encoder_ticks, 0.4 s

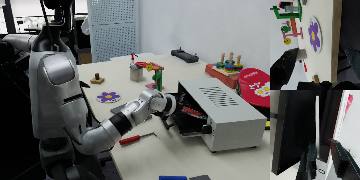R joints -20 -29 3 -15 -59 0 49, 382 -160 107, 85 24 -46, 44 13 89, 21. L joints 69 54 -9 -30 55 10 35, 104 227 27, 90 -14 -41, -41 6 -91, 81. Camera -17 -776 510, 30 85 -42, 94 -33 0
1815,1723,2082,1876,1379,2048,2601,21,2828,2663,1947,1703,2678,2164,2446,81

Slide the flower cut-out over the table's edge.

1754,1681,2073,1822,1423,2102,2837,22,2828,2663,1947,1703,2678,2164,2446,82
